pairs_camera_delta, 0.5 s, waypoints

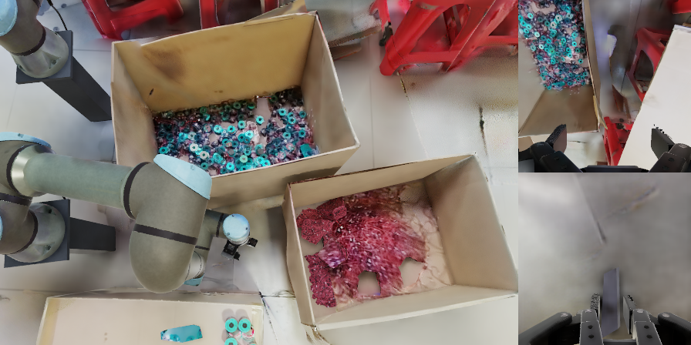R -72 246 1265, -2 29 96, -91 -40 10, 28. L -280 -553 637, 48 18 86, -9 -96 25, 88. Camera 1304, 0 -25 -97

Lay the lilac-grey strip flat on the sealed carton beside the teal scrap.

R: position x=+0 y=+1 z=+4 rotation rx=+0.0 ry=+0.0 rz=-0.1 grip=-28
